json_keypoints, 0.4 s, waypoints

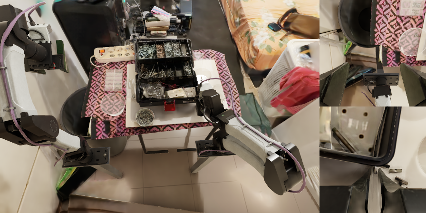R 211 -241 11, 75 15 -64, 19 -98 -1, 10. L 269 352 287, 46 -1 -89, -1 -100 1, 87. Camera -199 -20 836, 46 -3 -89, -7 -100 -1
{"right": {"points": [120.8, -259.5, 88.5, 208.1, -226.2, 11.6, 213.9, -256.1, 11.3]}, "left": {"points": [214.1, 353.2, 393.5, 269.1, 298.6, 287.4, 269.8, 405.6, 286.7]}}

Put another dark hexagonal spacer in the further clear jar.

{"right": {"points": [119.9, -259.5, 85.4, 206.7, -227.5, 7.6, 212.1, -255.0, 7.5]}, "left": {"points": [213.9, 353.2, 393.6, 268.9, 298.5, 287.6, 269.7, 405.5, 286.8]}}
